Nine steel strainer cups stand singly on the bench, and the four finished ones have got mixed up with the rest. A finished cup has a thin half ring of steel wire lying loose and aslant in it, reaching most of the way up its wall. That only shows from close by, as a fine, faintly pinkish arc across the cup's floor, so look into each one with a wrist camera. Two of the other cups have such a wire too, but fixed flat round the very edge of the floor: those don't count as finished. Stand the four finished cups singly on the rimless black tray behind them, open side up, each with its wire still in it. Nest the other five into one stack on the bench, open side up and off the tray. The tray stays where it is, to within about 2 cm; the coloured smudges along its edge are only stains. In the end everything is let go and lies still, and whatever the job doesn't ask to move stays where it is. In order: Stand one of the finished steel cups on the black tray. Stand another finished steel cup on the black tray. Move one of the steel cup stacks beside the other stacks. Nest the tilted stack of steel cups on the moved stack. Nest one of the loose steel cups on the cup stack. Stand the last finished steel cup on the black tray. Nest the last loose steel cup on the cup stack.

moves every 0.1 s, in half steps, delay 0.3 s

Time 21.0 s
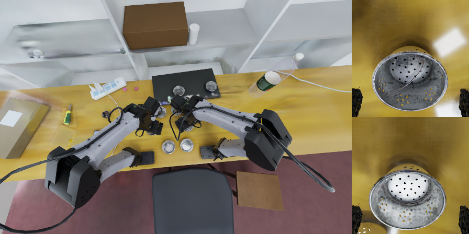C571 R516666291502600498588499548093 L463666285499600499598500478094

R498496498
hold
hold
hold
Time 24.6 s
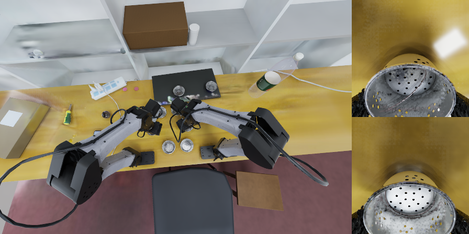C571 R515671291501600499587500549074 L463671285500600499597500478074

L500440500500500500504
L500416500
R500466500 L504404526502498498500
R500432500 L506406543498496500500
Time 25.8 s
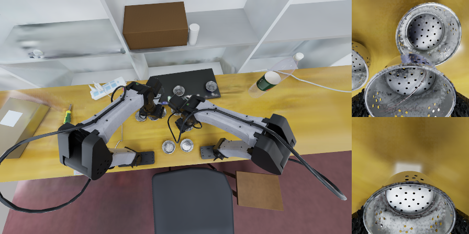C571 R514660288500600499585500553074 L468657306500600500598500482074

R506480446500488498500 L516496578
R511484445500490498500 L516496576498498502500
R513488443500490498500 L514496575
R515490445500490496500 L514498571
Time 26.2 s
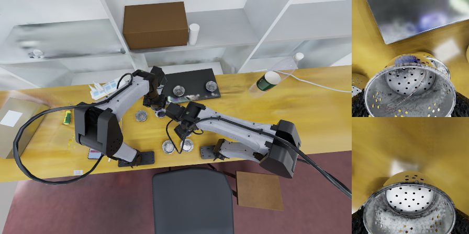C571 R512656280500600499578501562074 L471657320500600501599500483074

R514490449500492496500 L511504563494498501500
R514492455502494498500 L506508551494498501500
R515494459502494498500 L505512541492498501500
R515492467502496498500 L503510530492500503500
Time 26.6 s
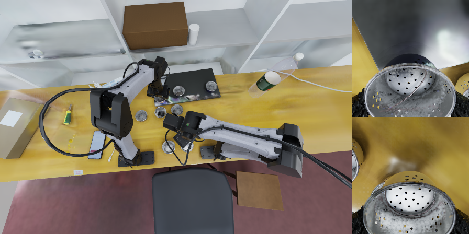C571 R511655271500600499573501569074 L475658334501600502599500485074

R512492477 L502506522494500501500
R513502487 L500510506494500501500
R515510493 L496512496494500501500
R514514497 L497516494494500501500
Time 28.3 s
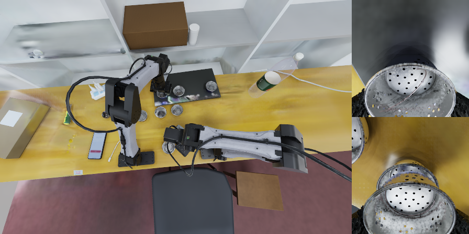C571 R513660263502600499570499572074 L476665344500600500599500486074

hold
hold
hold
hold
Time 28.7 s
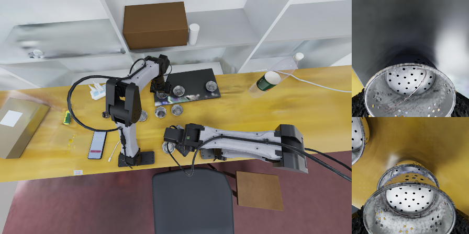C571 R513660263501600499570500572074 L476667343499600499599500486074

hold
R502502496
R505502490
R505504492
R500506494
R498506498
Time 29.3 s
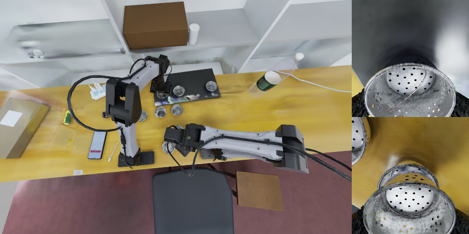C571 R513660263501600499569500572074 L476667343499600499599500486074

R498506498
R498506498
R498506500
R498506500
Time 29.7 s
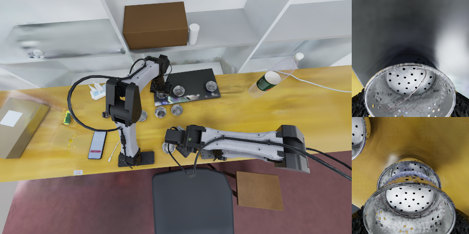C571 R514661262501600499568500573074 L476667343499600499599500486074

R498506500
R498508498
R500508498
R500510498
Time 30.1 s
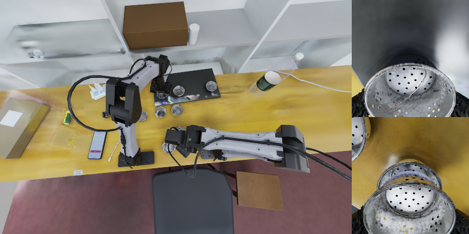C571 R514661262500600499568500573074 L476667343499600499599500486074

R498512500
R498510500
R498508500
R498506500
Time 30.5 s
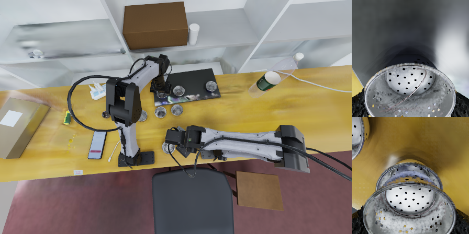C571 R514662262500600499568500573074 L476666344500600499599500486074

R500504498
R500504498
R500504498
R500504498
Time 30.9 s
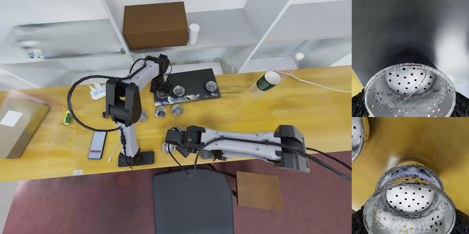C571 R513663262500600499568501573074 L476666344500600499599500486074

R500504500
hold
hold
hold
hold
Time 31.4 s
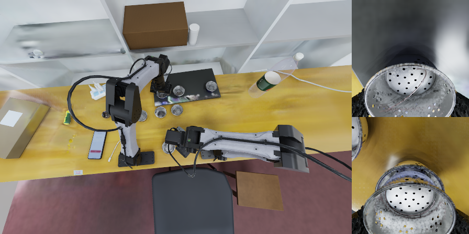C571 R514663262501600499569500573074 L476666344500600499599500486074

R500500500500500500520 L500500498500500500521
R500500500500500500520 L500500498500500500521
R500500500500500500513 L500502498500500500513
hold
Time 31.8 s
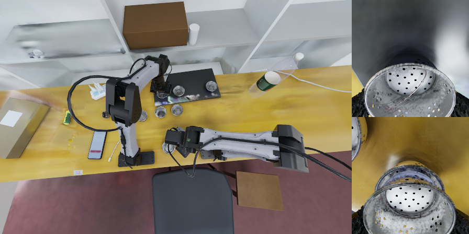C571 R514663262501600499569500572077 L476666344500600499599500486077

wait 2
R500466500 L500466498
R500432500 L500432498
R470428498500488500500 L485426491504502500500
R446440494500478498500 L468434479508502499500
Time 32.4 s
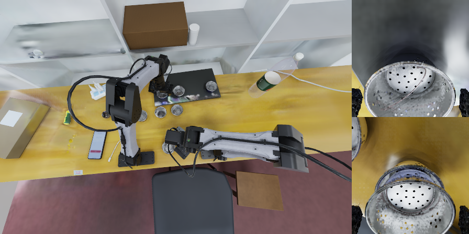C571 R514663262501600499569500572093 L476666344500600499599500486094

R452468492500474494500 L459452466508502501500
R449492492501468492500 L452450468512502499500
R440498493500464494500 L456448478518502498500
R432496492500464496500 L461452485520502498500
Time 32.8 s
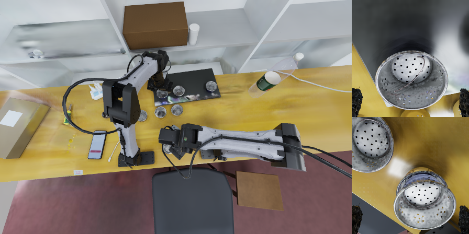C571 R506655262498600499566502575093 L475660343500600500599500486094

R432508494502464500500 L461454491522502498500
R440518497502466504500 L464458497524504498500
R446524498502468504500 L468462499522504498500
R448520500501472506500 L472464502522502498500
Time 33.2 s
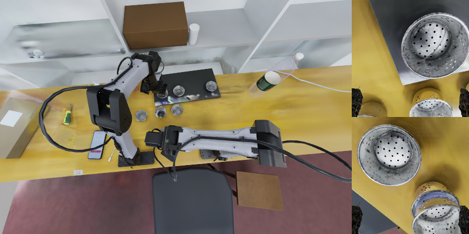C571 R497656260503600499554499584093 L468655337500600502599500486094

R458506501501478508500 L483470509520502498500
R470504501501486508500 L484472505518502499500
R478506502501490506500 L484472505518502499500
R482510502502492504500 L480470502518502499500
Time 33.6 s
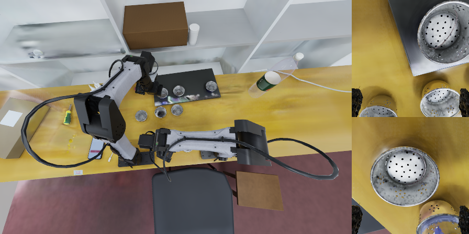C571 R491661260505600499544499590093 L463652334501600507599500485094

R488514501502492504500 L480468504518502499500
R492516501502494502500 L482468504518502498500
R496518500502494502500 L482472504518502498500
R500520500 L482474502518500498500
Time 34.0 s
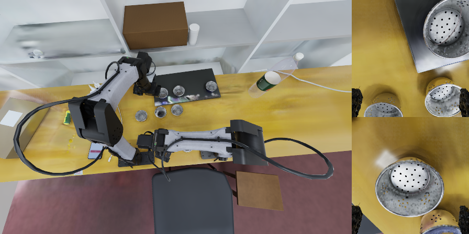C571 R488662260502600499541500591093 L461650333502600509599500484094

R500518500 L488474505516500497500
R500512502 L495476510516500497500
R500508502 L499478512514502499500
R502506500 L499482510514502499500
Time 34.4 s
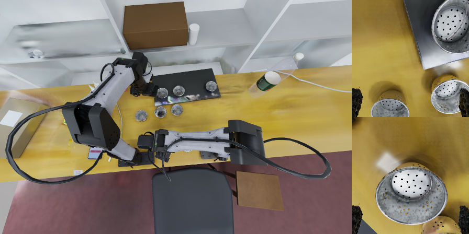C571 R488664260501600499541500591093 L458649332502599512599500484094

R504506500 L499482510514500499500
R504506500500494496500 L499482510514500499500
R504506500 L499482510512500499500
R502504502 L499488508508500499500
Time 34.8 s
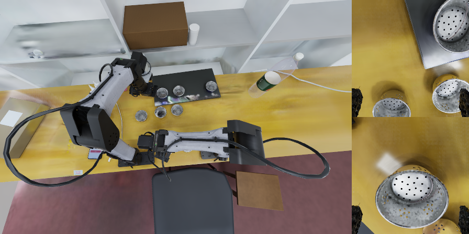C571 R487665260500600499541501591093 L457648332502599513599500484094

L500496506
hold
hold
hold
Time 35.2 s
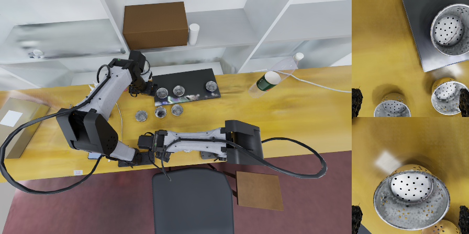C571 R488666260502600499539500592093 L458645333503598518599500484094

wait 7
R502506504
R501512506
R503516506
R502522504
R502526504
